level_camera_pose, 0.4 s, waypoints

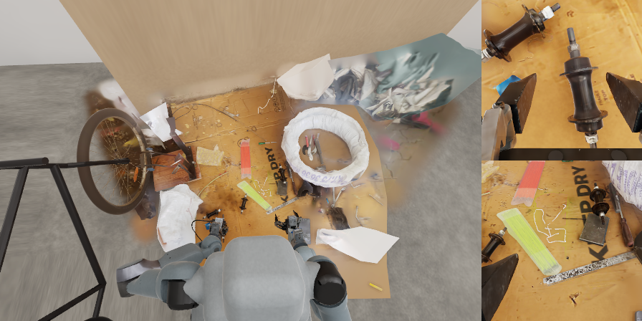R 239 1287 229, -14 60 78, 98 -1 19, 101. L -127 1430 182, 5 89 46, 99 2 -14, 64. Camera 1518, 0 92 39, 100 0 0
R560822307486560578598499519101 L468858296505589546599502486064

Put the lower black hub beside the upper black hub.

L460853302517593533583504445064
